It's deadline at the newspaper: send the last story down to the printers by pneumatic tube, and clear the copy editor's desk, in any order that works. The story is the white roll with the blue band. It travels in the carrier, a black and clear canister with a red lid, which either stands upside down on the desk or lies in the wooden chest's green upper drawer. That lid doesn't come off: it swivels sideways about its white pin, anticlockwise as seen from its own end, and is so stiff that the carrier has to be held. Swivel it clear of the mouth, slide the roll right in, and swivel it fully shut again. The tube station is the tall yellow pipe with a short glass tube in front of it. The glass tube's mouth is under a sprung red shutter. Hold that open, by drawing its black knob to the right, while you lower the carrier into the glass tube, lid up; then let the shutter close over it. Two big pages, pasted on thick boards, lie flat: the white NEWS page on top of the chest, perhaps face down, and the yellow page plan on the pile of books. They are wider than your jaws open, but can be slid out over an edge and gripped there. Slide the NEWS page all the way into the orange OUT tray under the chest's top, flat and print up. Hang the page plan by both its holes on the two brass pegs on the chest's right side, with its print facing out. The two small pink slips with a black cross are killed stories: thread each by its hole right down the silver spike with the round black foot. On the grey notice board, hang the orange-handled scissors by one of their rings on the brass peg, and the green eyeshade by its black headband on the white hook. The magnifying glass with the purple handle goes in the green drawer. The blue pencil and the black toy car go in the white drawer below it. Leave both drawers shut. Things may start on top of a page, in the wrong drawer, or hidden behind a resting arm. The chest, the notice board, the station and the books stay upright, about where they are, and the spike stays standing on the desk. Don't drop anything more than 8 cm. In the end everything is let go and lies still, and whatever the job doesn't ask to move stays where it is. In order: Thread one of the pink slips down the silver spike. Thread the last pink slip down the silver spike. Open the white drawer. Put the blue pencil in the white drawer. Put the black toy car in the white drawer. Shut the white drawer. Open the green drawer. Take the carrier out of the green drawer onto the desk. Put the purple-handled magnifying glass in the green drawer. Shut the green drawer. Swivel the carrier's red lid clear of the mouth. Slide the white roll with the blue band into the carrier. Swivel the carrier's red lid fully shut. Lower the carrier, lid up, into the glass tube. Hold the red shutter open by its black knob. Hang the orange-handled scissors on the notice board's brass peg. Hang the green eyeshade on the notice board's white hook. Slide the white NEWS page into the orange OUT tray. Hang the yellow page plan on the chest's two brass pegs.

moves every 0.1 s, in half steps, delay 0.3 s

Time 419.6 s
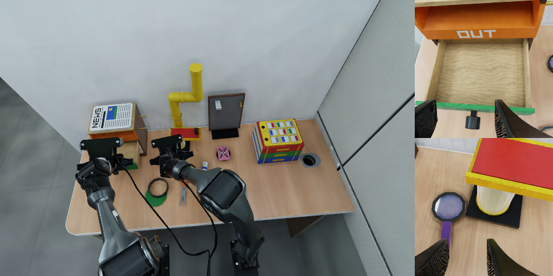C556 R457708370488576564598499520035 L404680347472578555595515527053

R471500495 L419466464517456504500
R473498496502498503500 L420468461517456504500
R478498495 L423468459517458504500
R486498497 L424468456517458504500
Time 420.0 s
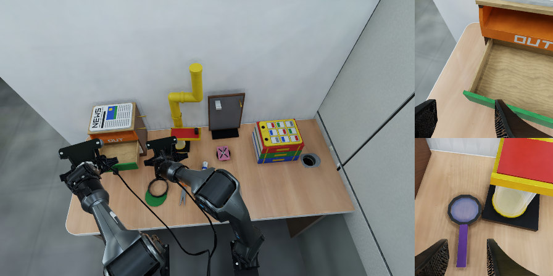C556 R453709370486574565598501520035 L391676340459576551585512551053

R492498498 L426470452517458504500
R493496497 L433472455515462505500
R493496497 L449478469512472504500
R493496497 L458480475510478505500
